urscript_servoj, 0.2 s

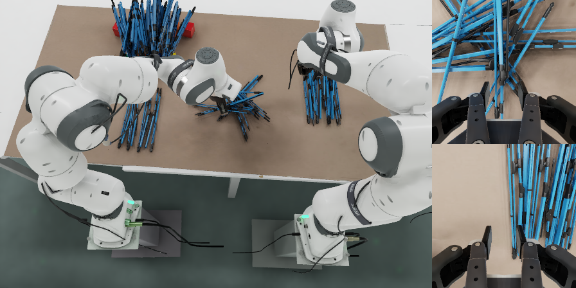R joints 3 -2 4 -126 -1 123 10, 513 -325 123, 0 0 -100, -1 -100 0, 34. L joints -15 8 -34 -130 1 146 26, 400 8 44, 5 -14 -99, -95 -33 0, 42. Camera -188 -4 1097, 38 2 -93, 7 -100 0
servoj([0.0575, -0.0334, 0.0726, -2.1998, -0.0150, 2.1490, 0.1768]) # right
rq_move(156) # right
servoj([-0.2644, 0.1481, -0.5860, -2.2723, 0.0117, 2.5429, 0.4541]) # left
rq_move(133) # left

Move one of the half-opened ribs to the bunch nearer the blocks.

servoj([0.0576, -0.0304, 0.0726, -2.1952, -0.0149, 2.1469, 0.1757]) # right
rq_move(155) # right
servoj([-0.2669, 0.1702, -0.5801, -2.2535, 0.0381, 2.5483, 0.4439]) # left
rq_move(135) # left
